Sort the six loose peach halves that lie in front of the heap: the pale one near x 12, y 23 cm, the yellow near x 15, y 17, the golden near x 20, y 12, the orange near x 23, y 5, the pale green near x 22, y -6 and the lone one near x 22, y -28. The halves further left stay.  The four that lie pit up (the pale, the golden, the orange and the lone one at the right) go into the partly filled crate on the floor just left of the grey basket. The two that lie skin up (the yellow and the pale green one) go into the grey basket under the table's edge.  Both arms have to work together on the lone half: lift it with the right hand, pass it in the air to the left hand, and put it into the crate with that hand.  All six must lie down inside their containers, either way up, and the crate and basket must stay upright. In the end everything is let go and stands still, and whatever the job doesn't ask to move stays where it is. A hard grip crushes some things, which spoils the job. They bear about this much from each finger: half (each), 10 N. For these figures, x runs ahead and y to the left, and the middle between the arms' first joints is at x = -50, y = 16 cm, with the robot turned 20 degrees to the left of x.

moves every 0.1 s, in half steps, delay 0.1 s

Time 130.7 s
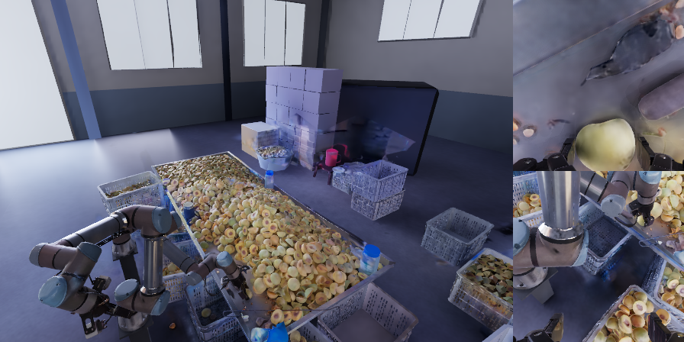C524 R376724421530587539593483468087 L492819522540592503492500600068

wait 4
L496498498
L492488494496498500500
L480472486489498499500
L467452477482496500500
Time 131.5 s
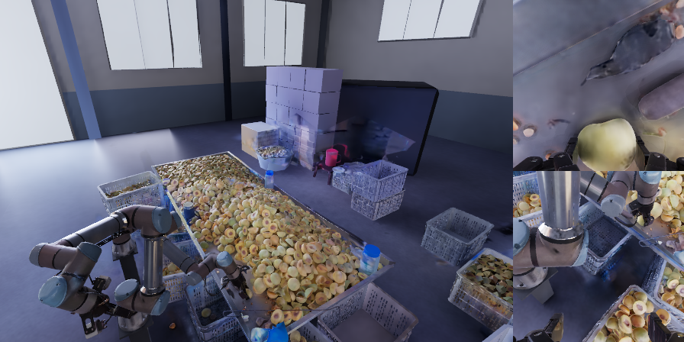C524 R376724421530587539593483468087 L491819522540592502492501600061

L452430467473494500500
L433408460467492499500
L412392456460490500500
L393378455454490502500
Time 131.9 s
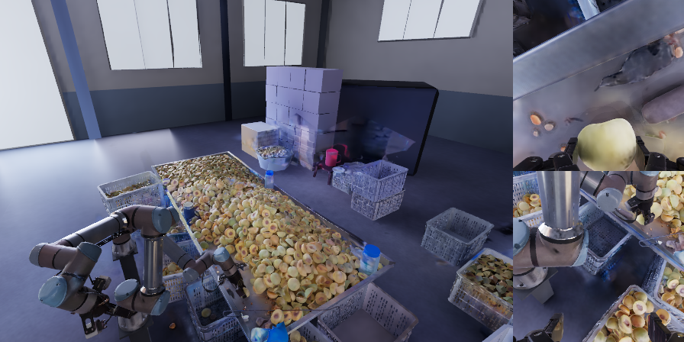C524 R376724421530587539593483468087 L485811518540591493489512599061

L371366458449490504500
L348358464445490506500
L326352473443492507500
L305352483442492509500
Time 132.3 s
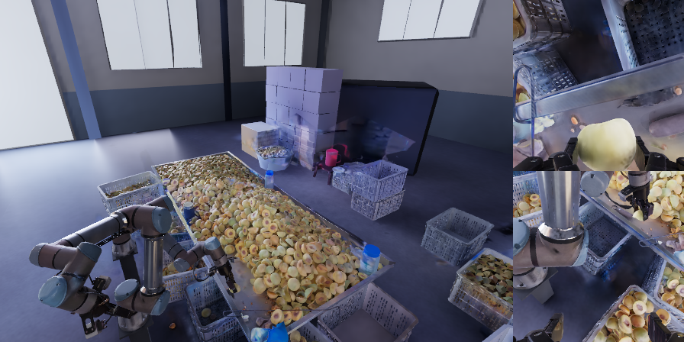C524 R376724421530587539593483468087 L470795513539589476484532593061

L285354495441494511500
L330388500453496508500
L318394510454498511500
L307398519454498511500
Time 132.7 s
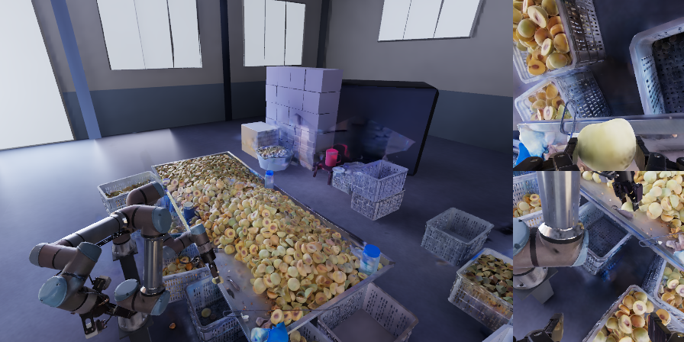C524 R376724421530587539593483468087 L447780513537583457480552583061

L284398528453500514500
L266400539450500515500
L316426533462502512500
L315434539462502512500
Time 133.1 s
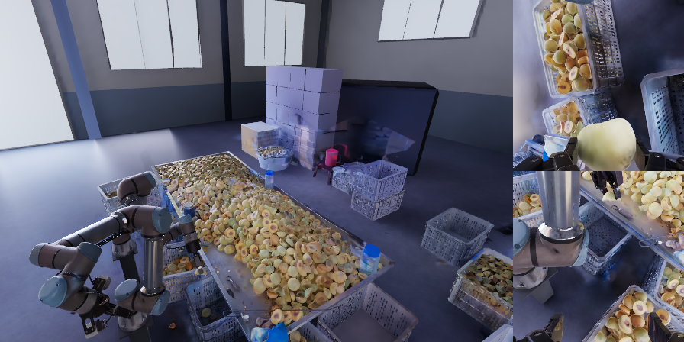C524 R376724421530587539593483468087 L422768516533575442477566572061

L317442543467504512500
L313446547467504512500
L317452549469504513500
L333460548471504512500
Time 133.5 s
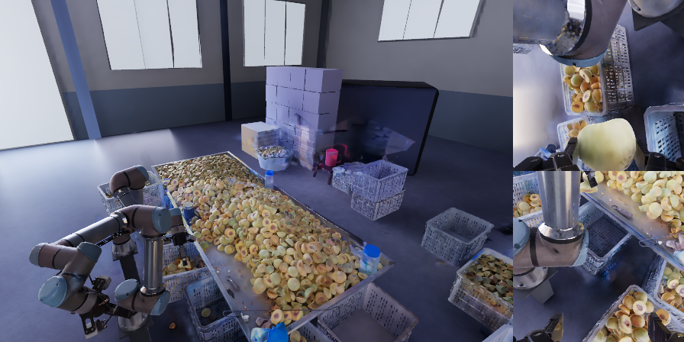C524 R376724421530587539593483468087 L401761521528568432474574562061

L360470542477504511500
L397478531483504507500
L434486520489502504500
L461492512493502501500
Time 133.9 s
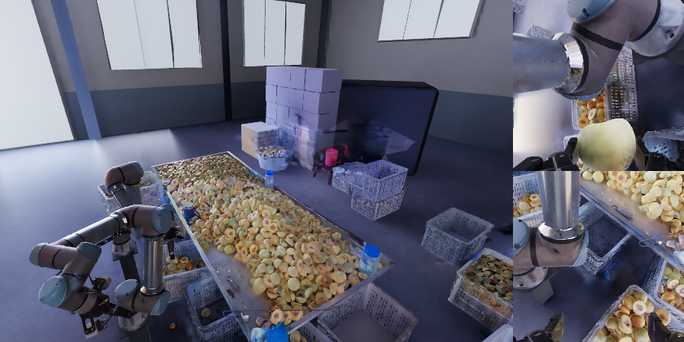C524 R376724421530587539593483468087 L386758526525562426472578556061

L479494505
L487496503
L493496501
L496498500
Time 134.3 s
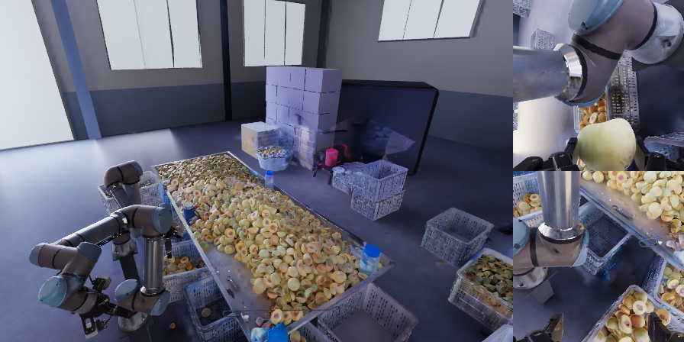C524 R376724421530587539593483468087 L383757527524561425472579555061

L496498498
hold
hold
hold
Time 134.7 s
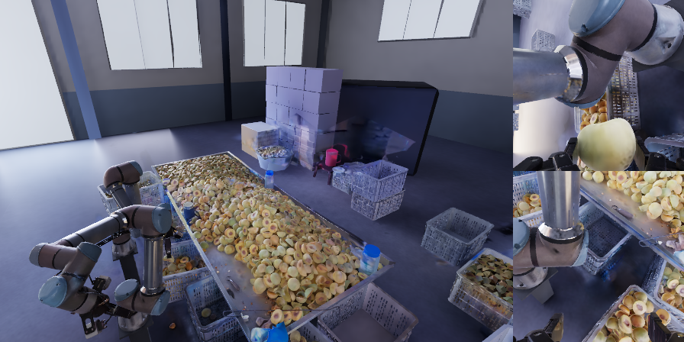C524 R376724421530587539593483468087 L383757527524561424472579555061

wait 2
L507508499503498504500
L529528492506492510500
L557560484511484519500
L592604472517474529500
L623652465526464538500
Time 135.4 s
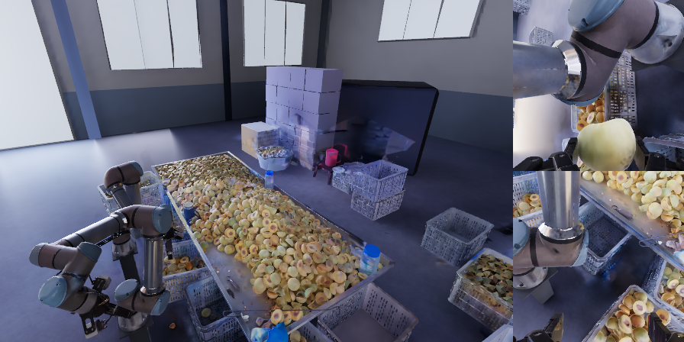C524 R376724421530587539593483468087 L387761525524564427466576556061

L649702463533454546500
L622670472528462538500
L631708476535454542500
L635750485540448545500
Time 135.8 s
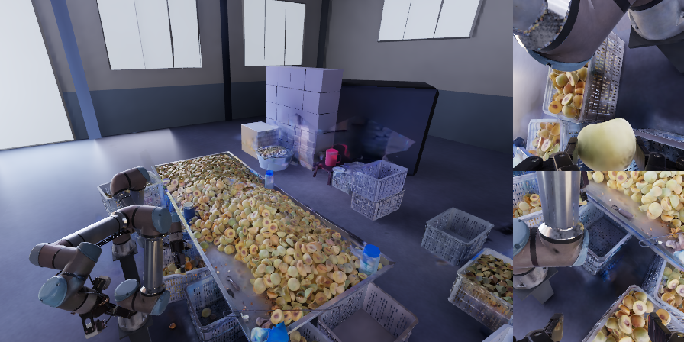C524 R376724421530587539593483468087 L402782520523576440445561556061

L607708491533458537500
L614754501538450539500
L580692505530462529500
L586742516538454532500
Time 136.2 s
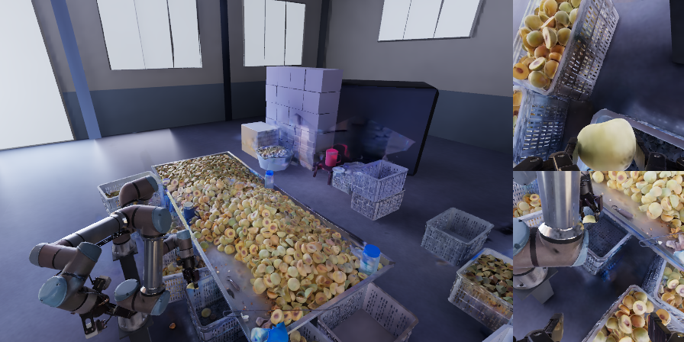C524 R376724421530587539593483468087 L416810519519588456425542552061

L585790531545446536500
L568744530538456528500
L562784547546450530500
L540710540534464522500
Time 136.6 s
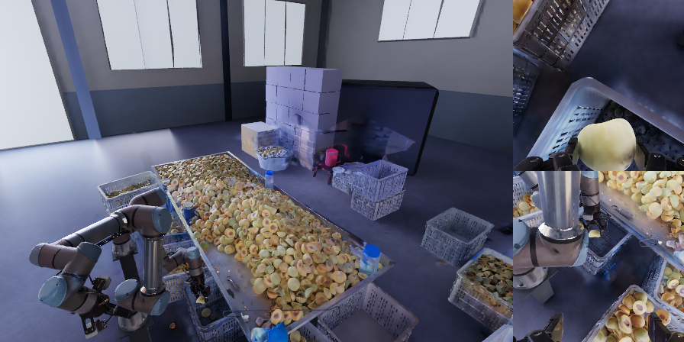C524 R376724421530587539593483468087 L425840521514596475412524541061

L534746557540458522500
L524772572545454522500
L517722564537464516500
L507738575541462516500
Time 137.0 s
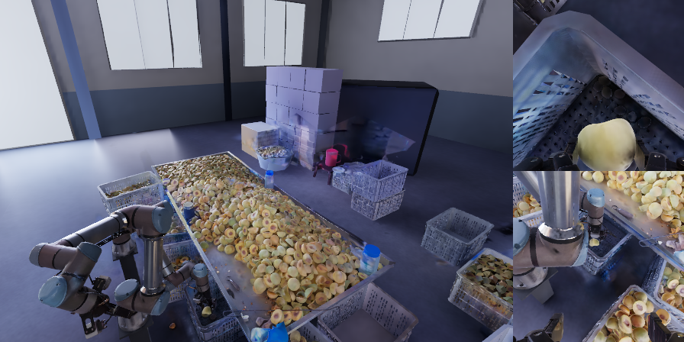C524 R376724421530587539593483468087 L429869528508599493404509528061

L496734583540464513500
L489730589540464513500
L485706584537468512500
L486658569530476508500
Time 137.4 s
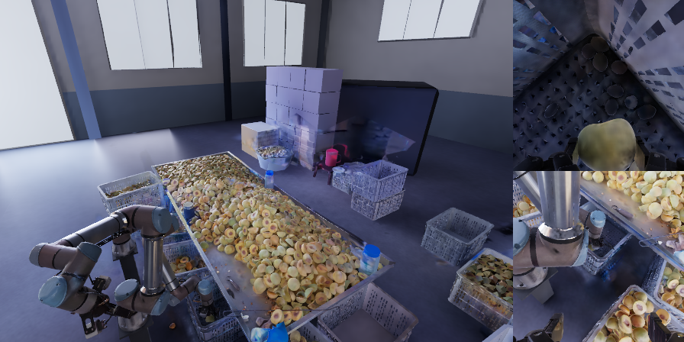C524 R376724421530587539593483468087 L429896537502599510401500514061

L489606548520484505500
L491562531513490502500
L496534518506496501500
L498518513
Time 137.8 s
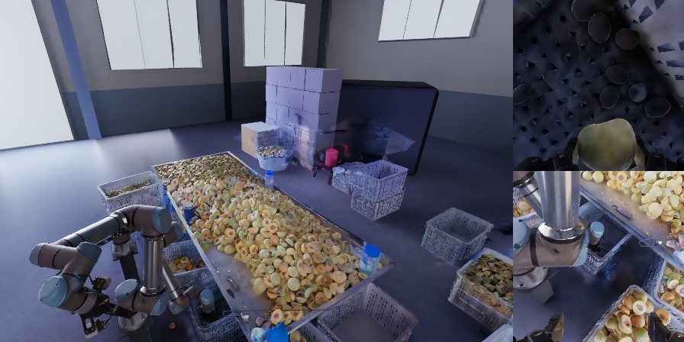C524 R376724421530587539593483468087 L428908542499598518400498508061

L499510506
L500506504
L500504504
hold
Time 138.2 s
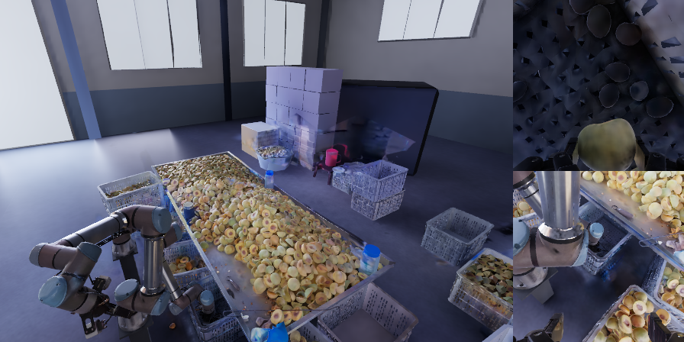C524 R376724421530587539593483468087 L428909542499598519400497508061

hold
hold
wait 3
L500500500500500500508
L500500500500500500508
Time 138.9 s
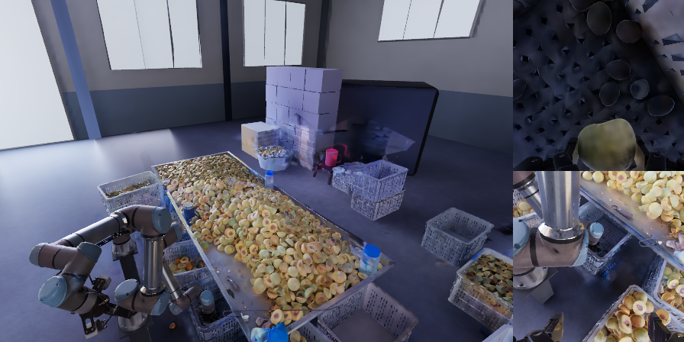C524 R376724421530587539593483468087 L428909543499598519400497508061

L500500500500500500508
L500500500500500500508
hold
hold
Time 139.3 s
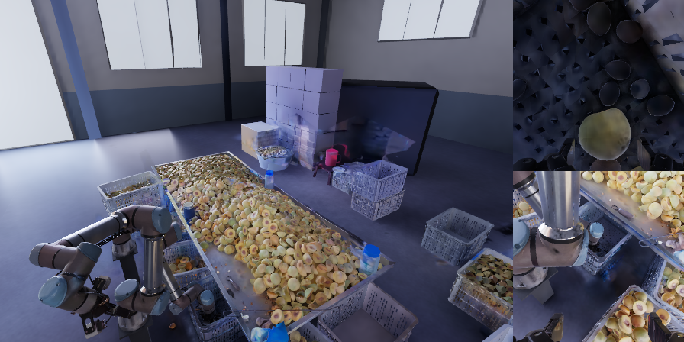C524 R376724421530587539593483468087 L428909543499598519400497508069

hold
L500490500
L498462499501506503500
L496418498501512503500
L493362496502518505500
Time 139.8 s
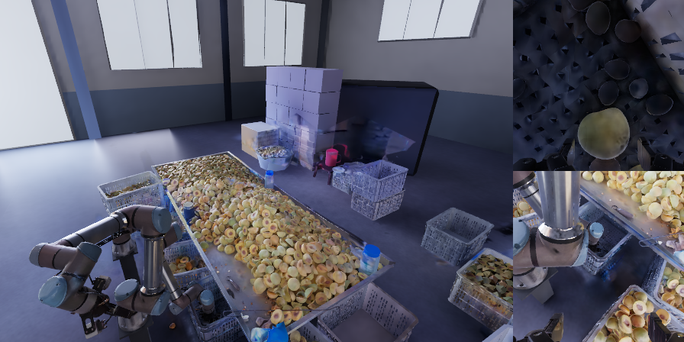C524 R376724421530587539593483468087 L427907543499598519400497509069

L482310500501526507500
L467262508502532510500
L448222519503540513500
L453276519502532510500
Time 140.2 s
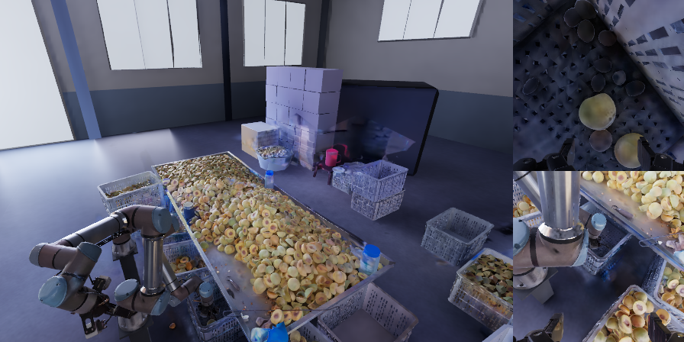C524 R376724421530587539593483468087 L425884544497598520402494520069

L434260534502536510500
L412246550503538513500
L425298543502530510500
L402278561501536512500
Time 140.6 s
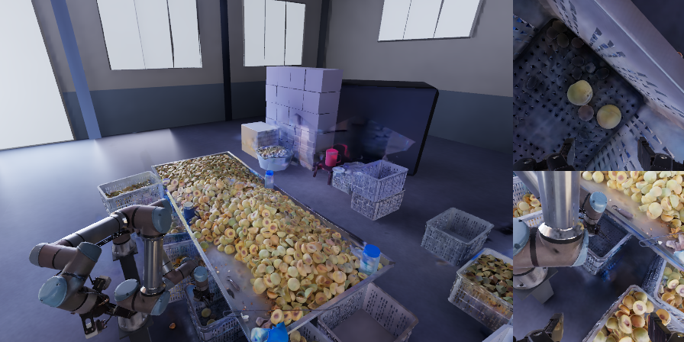C524 R376724421530587539593483468087 L417854548496598521407489534069

L380270579503538513500
L400318566502532510500
L377310584501536512500
L361314598501538512500
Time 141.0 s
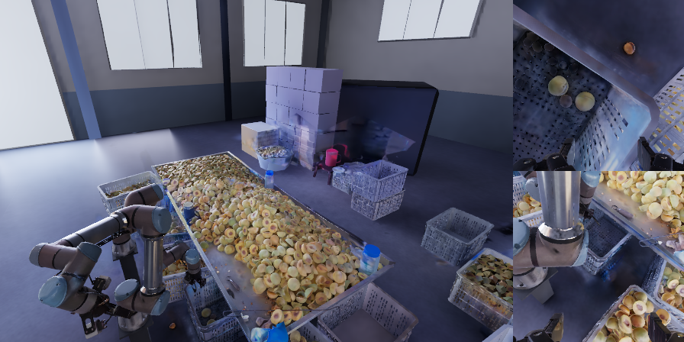C524 R376724421530587539593483468087 L405830556494597523413484547069

L385356581502530510500
L370356594501532512500
L365368600501532512500
L357376607501534512500
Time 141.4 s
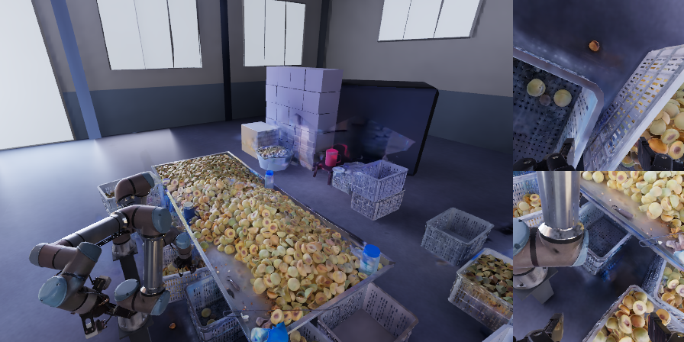C524 R376724421530587539593483468087 L390811567493597524421480558069

L362392605501532512500
L377416593500528509500
L407442570501520507500
L439464546500514504500
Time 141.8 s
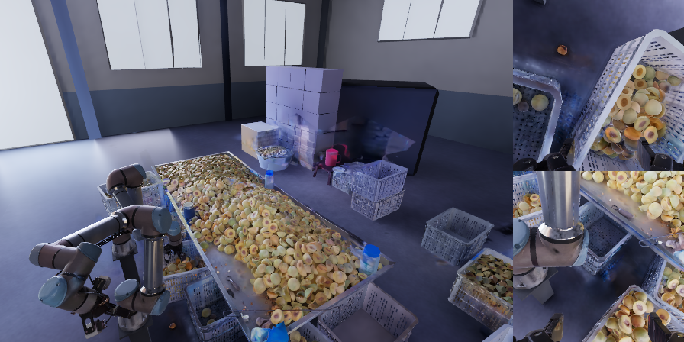C524 R376724421530587539593483468087 L374798580492596525430477567069

L464480527501508503500
L482490513
L490494506
L495496502
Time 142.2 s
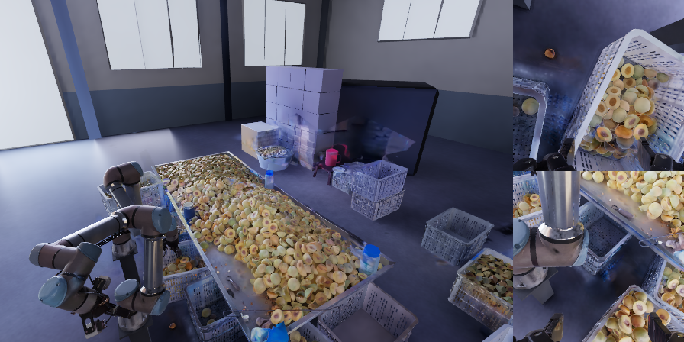C524 R376724421530587539593483468087 L370796583492596525432476569069

hold
hold
hold
hold
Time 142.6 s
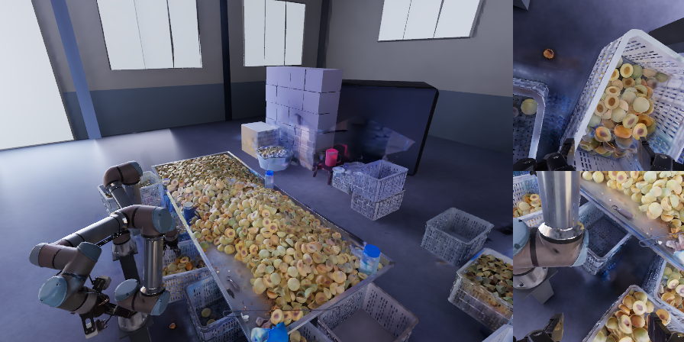C524 R376724421530587539593483468087 L370795583492596526432476570069

hold
hold
hold
hold
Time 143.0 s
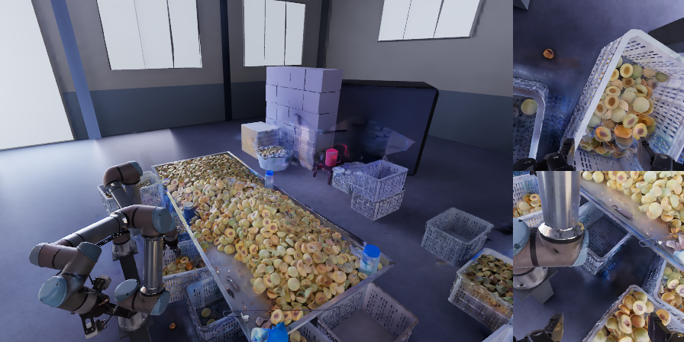C524 R376724421530587539593483468087 L370795583492596526433476570069

hold
hold
hold
hold
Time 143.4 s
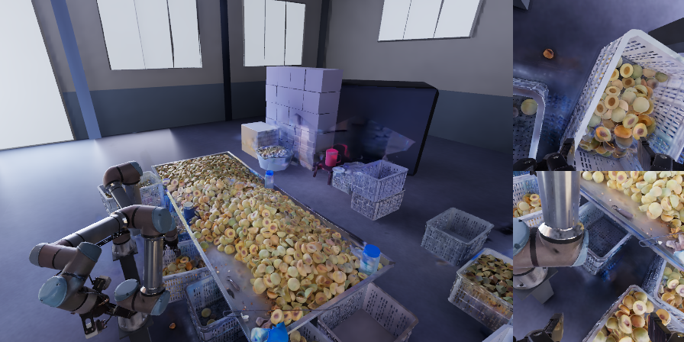C524 R376724421530587539593483468087 L370795583492596526433476570069

hold
hold
hold
hold
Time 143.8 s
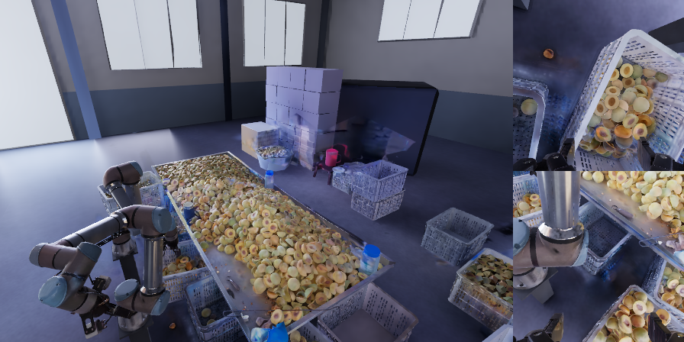C524 R376724421530587539593483468087 L370796583492596526433476570069

done
